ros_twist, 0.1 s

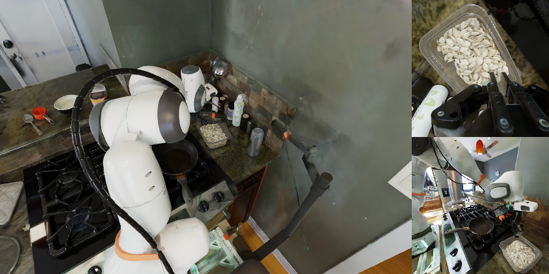R 491 -447 116, 7 -22 -97, 70 71 -11, 14. Camera -203 0 886, 57 -38 -73, -55 -84 0

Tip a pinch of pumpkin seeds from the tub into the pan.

twist: {linear: {x: 0.032, y: -0.023, z: -0.015}, angular: {x: -0.13, y: -0.02, z: -0.18}}
gripper: {position: 0.013}
